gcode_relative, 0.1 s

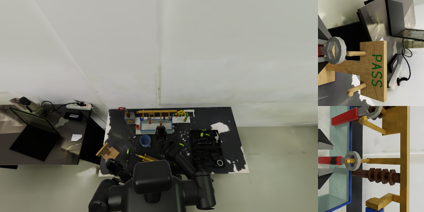R 455 -68 130, 86 -3 -50, -3 -100 0, 31. L 214 334 126, 55 67 -50, 77 -63 0, 19. Camera 44 -28 1300, 46 -3 -89, -6 -100 0

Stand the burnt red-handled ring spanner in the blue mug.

T1 G91 G1 X6.7 Y-0.8 Z-3.2 A0.0 B0.0 C0.0 S31.7
T2 G91 G1 X3.3 Y2.1 Z0.7 A0.0 B0.0 C0.0 S0.0
